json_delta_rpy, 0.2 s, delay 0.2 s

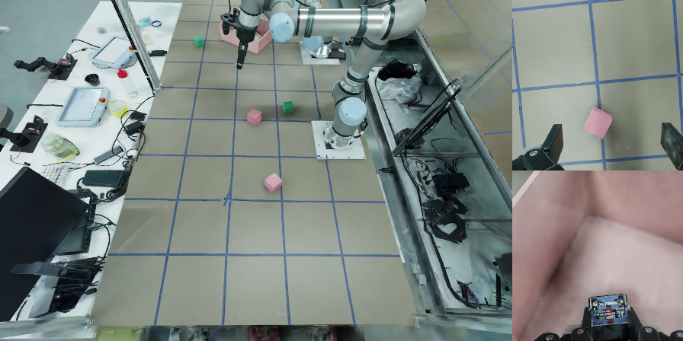R 541 -504 30, 50 -7 -86, -14 -99 0, 34. L 512 218 349, 21 1 -98, -7 -100 -2, 88. Camera 459 1128 1013, -2 -49 -87, -100 0 3

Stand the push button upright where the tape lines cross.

{"right": {"position": {"x": 0.8, "y": 17.1, "z": 32.9}, "rotation": {"roll": 2.7, "pitch": 4.4, "yaw": -2.4}, "grip": 0.00}}
